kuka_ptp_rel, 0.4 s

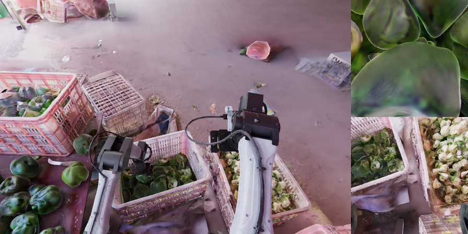R joints -14 78 99 -84 -5 -12, 276 -246 675, 46 -2 -89, -1 -100 1, 98. L joints -8 152 88 -22 0 -2, 421 130 174, 5 -1 -100, -10 -99 1, 82. Camera -81 -64 1168, 70 0 -71, 1 -100 0

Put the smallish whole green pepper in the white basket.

L: PTP_REL {A1 0.23, A2 -0.15, A3 -0.39, A4 0.60, A5 0.44, A6 0.40}
L: GRIP(98.1)
